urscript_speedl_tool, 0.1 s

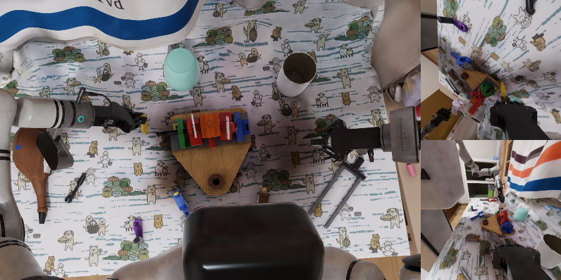R 229 817 162, -83 55 4, 2 -6 100, 0. L -165 864 230, 66 74 15, -59 38 71, 11. Camera 964, 0 98 20, 100 0 0

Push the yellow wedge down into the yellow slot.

speedl(in_tool([0.000, 0.000, 0.000, 0.00, 0.00, 0.00]), a=5) # right
rq_move(255) # right
speedl(in_tool([-0.048, -0.022, 0.050, 0.26, -0.32, 1.08]), a=5) # left
rq_move(255) # left
